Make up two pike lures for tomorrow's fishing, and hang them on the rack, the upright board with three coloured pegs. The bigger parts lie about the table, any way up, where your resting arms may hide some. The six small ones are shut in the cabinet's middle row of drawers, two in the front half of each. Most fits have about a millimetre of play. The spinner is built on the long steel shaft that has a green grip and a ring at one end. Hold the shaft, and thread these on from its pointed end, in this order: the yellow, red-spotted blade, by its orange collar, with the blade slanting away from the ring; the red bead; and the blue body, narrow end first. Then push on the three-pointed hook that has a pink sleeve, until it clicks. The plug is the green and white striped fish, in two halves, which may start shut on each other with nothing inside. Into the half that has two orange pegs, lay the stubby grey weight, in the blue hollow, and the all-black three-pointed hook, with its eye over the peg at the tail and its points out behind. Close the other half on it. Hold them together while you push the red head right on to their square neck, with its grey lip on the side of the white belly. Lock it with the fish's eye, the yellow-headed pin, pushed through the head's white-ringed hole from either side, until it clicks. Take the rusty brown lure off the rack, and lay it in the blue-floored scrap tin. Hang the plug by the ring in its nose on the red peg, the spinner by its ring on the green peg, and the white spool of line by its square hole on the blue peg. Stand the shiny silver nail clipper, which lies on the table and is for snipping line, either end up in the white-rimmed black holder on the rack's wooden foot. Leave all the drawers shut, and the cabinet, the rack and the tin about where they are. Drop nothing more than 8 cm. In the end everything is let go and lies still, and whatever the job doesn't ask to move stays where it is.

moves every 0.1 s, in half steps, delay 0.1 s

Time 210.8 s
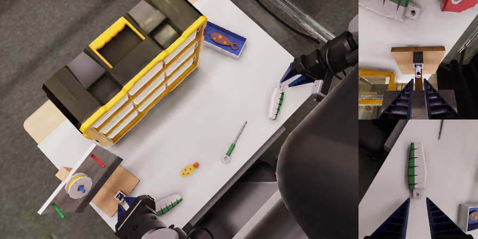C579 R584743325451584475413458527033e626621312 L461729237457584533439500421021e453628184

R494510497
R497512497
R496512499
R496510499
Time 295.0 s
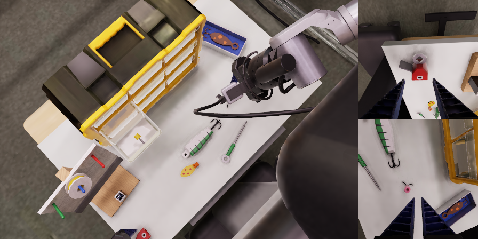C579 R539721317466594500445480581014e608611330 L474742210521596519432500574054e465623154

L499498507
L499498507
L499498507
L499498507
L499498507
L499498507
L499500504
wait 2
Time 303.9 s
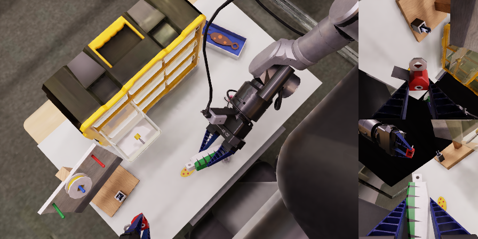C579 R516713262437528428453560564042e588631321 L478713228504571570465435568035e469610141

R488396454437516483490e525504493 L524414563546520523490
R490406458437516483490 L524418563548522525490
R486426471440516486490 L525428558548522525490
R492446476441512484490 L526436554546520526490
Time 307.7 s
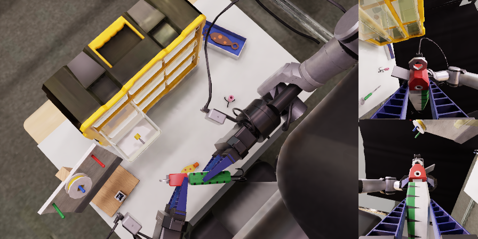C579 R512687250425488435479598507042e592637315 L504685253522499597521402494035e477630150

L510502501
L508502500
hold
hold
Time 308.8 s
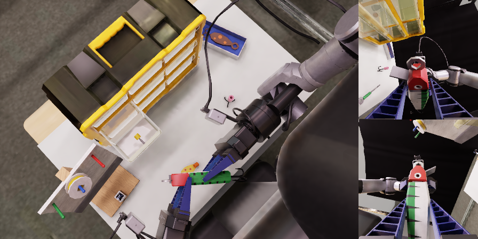C579 R513687250425488435479598507042e592637315 L505685253522499597521402494044e477630150

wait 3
L492500476499500499500
L484500453497500497500
R500504503513500504490 L464502445474502484500
R502506504527500506490 L450502448455506472500
R504520517544498508490 L449486473449502467500
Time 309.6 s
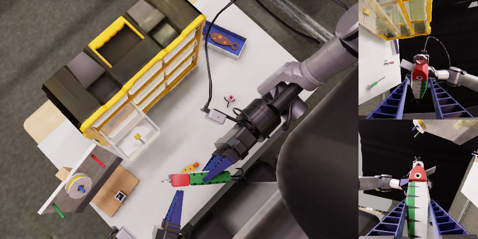C579 R513688251425492435478597514042e593635317 L499686244524510597512401507044e472621146

R504532525557496512490 L456480495446498464500
R505556542563496514490 L462468509448490466500
R508572553564494516490 L461466513446484467500
R510592563567492513490 L465460520449478467500
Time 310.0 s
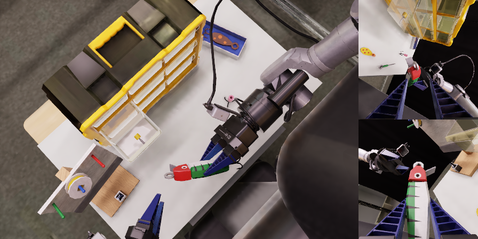C579 R514698257426514434468579552042e596630322 L489684242526543587485413547044e459599146

R510602569566490511490 L466460526449472470500
R510608566564488510490 L472458531450466468500
R508612562564486510490 L473458535453460471500
R508612551564482510490 L478464536455454475500e514540485
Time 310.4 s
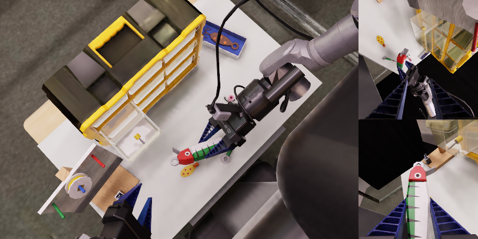C579 R515720271430539441456542579042e596631321 L481677246520569569452445568044e454587149

R508612545565482508490e497538462 L476468541455448475500
R507592528553486505490e500536462 L479472546459444476500
R505572515538490503490 L480474552462442479500
R503550506518494501490 L487486553464440480500
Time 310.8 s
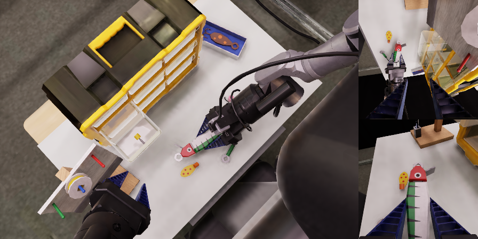C579 R516741278434558453444504583042e595637314 L477673252511587548418481554044e453601154

R503540503 L487496553464438483500
R504526504 L492510553465436485500
R504516504 L495520553467434486500e499560643
R503508503 L498536550467432489500e510544634
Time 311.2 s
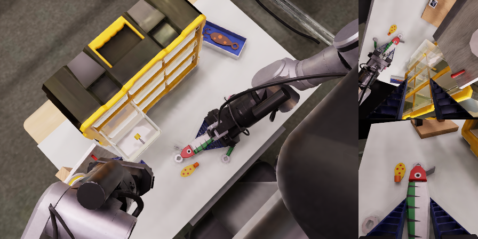C579 R516747278434560455443500582042e592641309 L475674262506596526400503509044e448619181

R503504500 L501548550466430490500
L503564547466432493500
L505574545467434497500
L506568532474448498500e533512576
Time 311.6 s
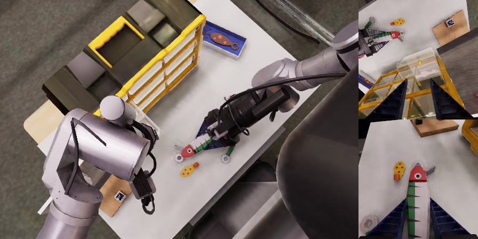C579 R517748278434560455443500582042e591642309 L475685272504600504410506457044e453627205

L504554522482462499500e525506553
L500528511490482502500
L500508503
hold
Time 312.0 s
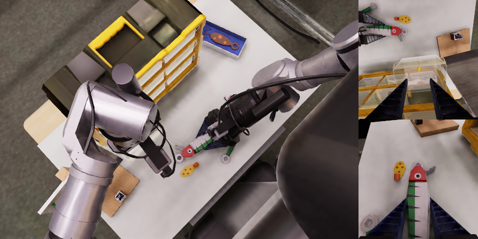C579 R517748278434560455443500582042e591642309 L476694276505600494422500438044e458629216

hold
hold
R500500500500500500514 L488514513500498500475
R500500500500500500514 L476528527500498500475
R500500500500500500512 L491550513500500500486
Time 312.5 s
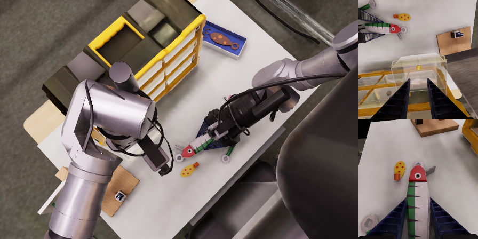C579 R517748278434560455443500582048e592642309 L474696278505600494422500437027e459629216

L506568497
R513486509 L514568485
R525474517 L512556487
R525464517 L507532493e521524492
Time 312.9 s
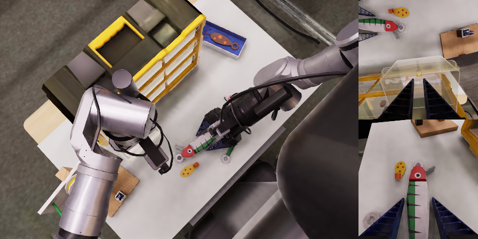C579 R519746280434560455443499582054e594640310 L475708278504600495422500437019e462632216

R516456506 L504510496e518518495
R507472501
R499490499
hold
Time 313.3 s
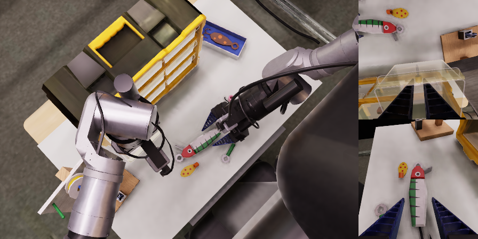C579 R522740282434560455443499582054e599635315 L475711277504600494422500437019e464635215

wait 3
L501514501
L503524500
L501526496
L500518497
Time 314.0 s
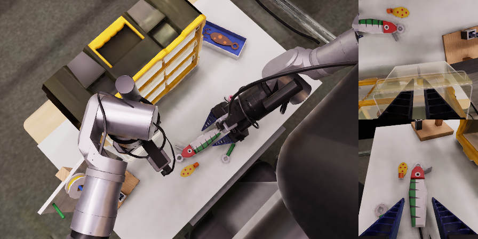C579 R522740282434560455443500582054e599635315 L476714278505600495422500437019e465636215

L500514497
L500514497e515512498
L500514497e515514498
L503512497
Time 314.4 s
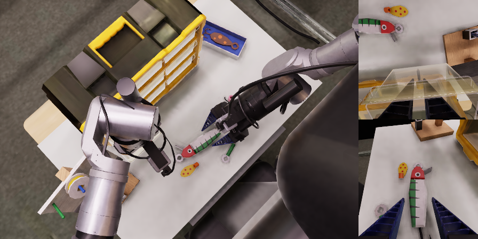C579 R522740282434560455443500582054e599635315 L476716278504600494422500438019e467637215

L499512499
L499512499
L500510497
L501506499
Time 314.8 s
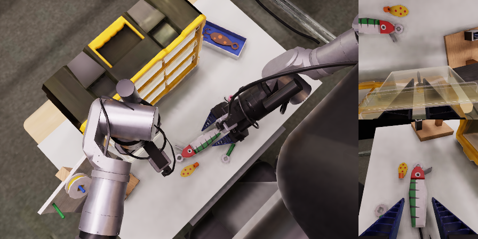C579 R522740282434560455443500582054e599635315 L476718277505600495422500437019e468638215

hold
hold
hold
L499500499500500500481
L499500499500500500481
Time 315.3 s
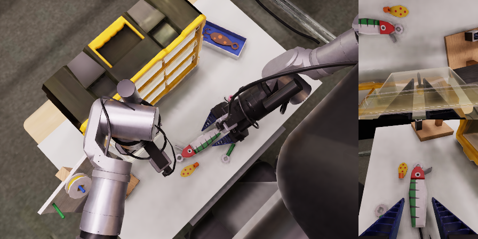C579 R522740282434560455443500582054e599635315 L476719277505600494422500437013e468638215

L499500499500500500493
L500500500500500500495
L500500500500500500495
L500500500500500500495
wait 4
R513492512500510494500 L497478503503500503495
R527484527500522489500 L492454506507500507495
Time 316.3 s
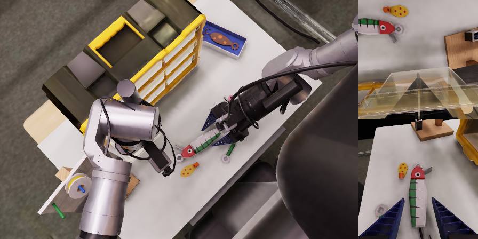C579 R522740282434561456444500583054e600634316 L476718277504600494422500437005e468638215

R544472546498538485500 L489428512512500511495
R555460558495548482500 L488412513515500514495
R564456569496554480500 L491414516516512509495e494500486
R564452575501556482500 L494422516513520507495e493498490
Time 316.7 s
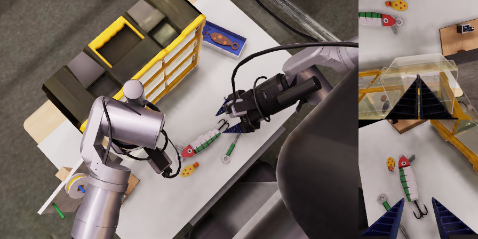C579 R532734294432569475472507596054e614626317 L473704279497600502421499439005e464636212

R563452574504558484500 L512450514508544494495
R560454574505558486500 L523468516507570487495
R555458570505546488500 L539482520512574487495
R551460569507534493500e540460485 L556490524516576485495
